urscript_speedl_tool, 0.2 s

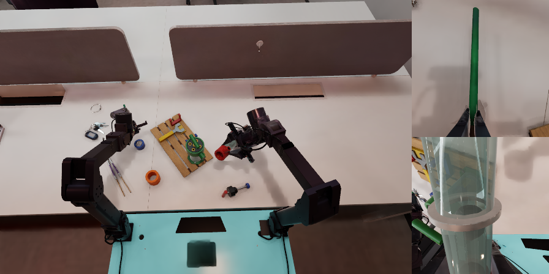R 72 803 387, -67 74 5, 51 51 -69, 35. L -360 903 547, -22 71 67, 92 -7 38, 6. Camera 968, -1 88 48, 100 1 0

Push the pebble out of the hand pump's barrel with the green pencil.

speedl(in_tool([0.000, 0.000, 0.000, 0.00, 0.00, 0.00]), a=5) # right
rq_move(255) # right
speedl(in_tool([-0.033, 0.022, -0.093, -0.19, -0.06, -0.16]), a=5) # left
rq_move(255) # left
